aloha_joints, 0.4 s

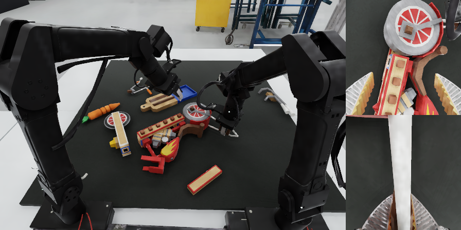R joints 19 108 66 -43 -1 -36, 326 -179 37, 7 4 -100, 81 -59 3, 13. L joints -32 99 84 -46 13 2, 346 27 191, 27 -44 -86, -64 -75 18, 60. Camera -195 -3 566, 75 4 -66, 4 -100 -1
[-0.565, 1.732, 1.473, -0.801, 0.224, 0.040, 0.67, 0.329, 1.890, 1.156, -0.752, -0.022, -0.637, 0.14]

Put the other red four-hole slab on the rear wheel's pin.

[-0.565, 1.732, 1.473, -0.801, 0.224, 0.040, 0.67, 0.329, 1.905, 1.146, -0.790, 0.022, -0.640, 0.00]
